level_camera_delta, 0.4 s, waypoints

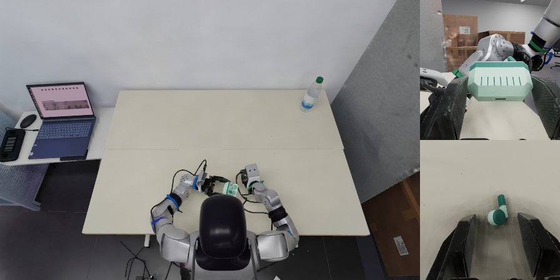R 151 1038 439, -20 65 73, 97 0 26, 36. L 49 911 329, 92 -27 -27, -28 0 -96, 53. Camera 1049, -2 85 52, 100 2 0

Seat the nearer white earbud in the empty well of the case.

R498499502501500501501 L500500500500500500485
